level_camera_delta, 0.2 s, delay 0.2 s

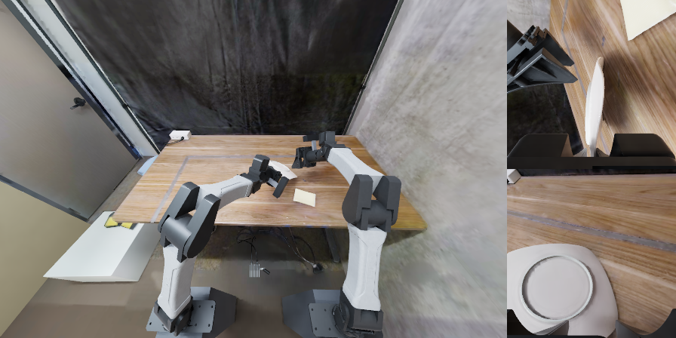R 227 549 536, -49 65 58, 87 28 41, 59. L 77 523 503, 61 49 62, -36 87 -34, 11. Camera 650, -1 72 69, 100 2 0

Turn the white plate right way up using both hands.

R507543569521485488499 L500500500
